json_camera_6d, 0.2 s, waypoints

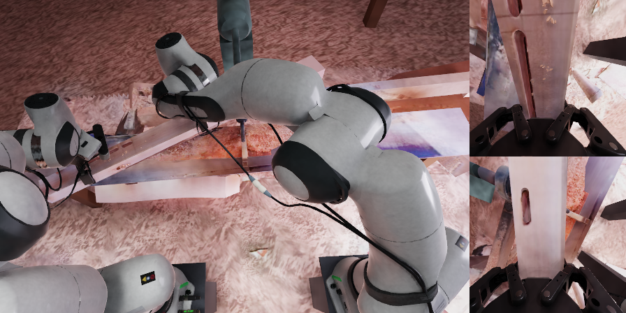R -127 -126 936, 11 46 88, 43 78 -46, 83. L -504 58 887, -14 55 83, 43 78 -45, 78. Camera 910, -9 -45 -89
{"right": {"position": [-0.127, -0.126, 0.936], "rotation": [0.896, -0.430, 0.111, 0.431, 0.779, -0.455], "gripper": 0.083}, "left": {"position": [-0.504, 0.058, 0.887], "rotation": [0.890, -0.297, 0.345, 0.434, 0.783, -0.446], "gripper": 0.078}}

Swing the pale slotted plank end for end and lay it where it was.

{"right": {"position": [-0.146, -0.096, 0.932], "rotation": [0.945, -0.324, 0.039, 0.305, 0.835, -0.458], "gripper": 0.055}, "left": {"position": [-0.543, 0.044, 0.911], "rotation": [0.939, -0.191, 0.287, 0.308, 0.839, -0.449], "gripper": 0.055}}
